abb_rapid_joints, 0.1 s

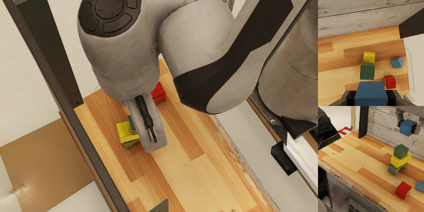R joints -12 -13 -2 -169 -7 151 46, 305 -74 160, -8 -3 -100, -16 -99 4, 29. Camera 432 216 851, -20 -35 -91, -87 50 0
MoveAbsJ [-11.8,-13.1,-1.8,-168.8,-6.5,151.1,46.5], vmax, fine, tool0;
g_MoveTo 28.9;

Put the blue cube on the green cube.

MoveAbsJ [-10.2,-1.3,-2.7,-166.6,-0.5,159.3,41.1], vmax, fine, tool0;
g_MoveTo 25.3;
